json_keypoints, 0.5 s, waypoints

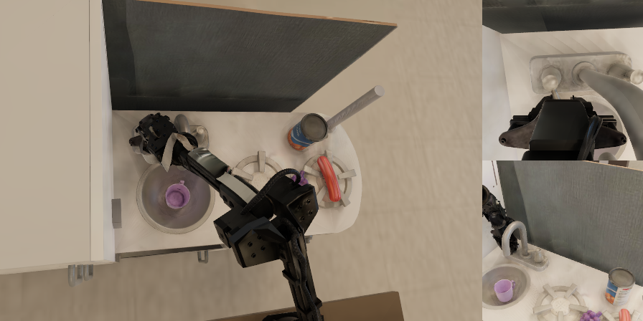R 367 192 54, 13 -7 -99, -3 -100 6, 23. Camera 149 250 765, 25 -30 -92, -7 -96 29
{"arm": {"points": [350.8, 199.5, 172.3, 367.3, 212.9, 52.3, 366.1, 170.5, 55.0]}}

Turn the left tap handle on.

{"arm": {"points": [351.3, 195.3, 172.3, 367.9, 209.1, 52.3, 366.4, 166.1, 54.9]}}
